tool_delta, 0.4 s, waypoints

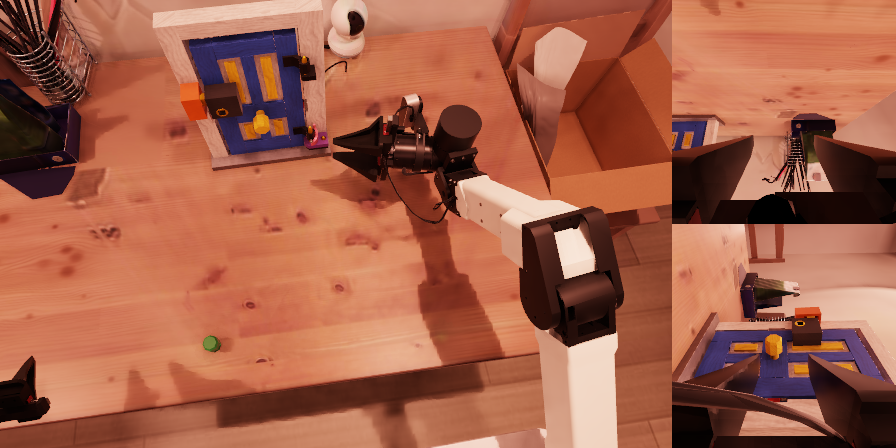R 10 599 399, -100 -1 5, 1 -100 1, 39. L -420 581 51, -13 64 76, -99 -1 -16, 56. Camera 752, 0 91 40, 100 0 0

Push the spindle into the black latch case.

R469480433510479455501 L500500500500500500499
